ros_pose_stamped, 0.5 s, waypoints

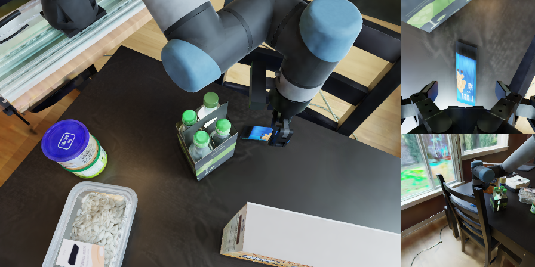R 662 65 53, -1 1 -100, -57 82 1, 85. Camera 712 -258 576, -27 34 -90, 76 65 1
pose: {position: {x: 0.6624, y: 0.0648, z: 0.0531}, orientation: {x: 0.298, y: -0.954, z: -0.004, w: 0.003}}
gripper: {position: 0.0847}

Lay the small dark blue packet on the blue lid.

pose: {position: {x: 0.6631, y: 0.0651, z: 0.0194}, orientation: {x: 0.299, y: -0.954, z: -0.003, w: 0.002}}
gripper: {position: 0.0496}
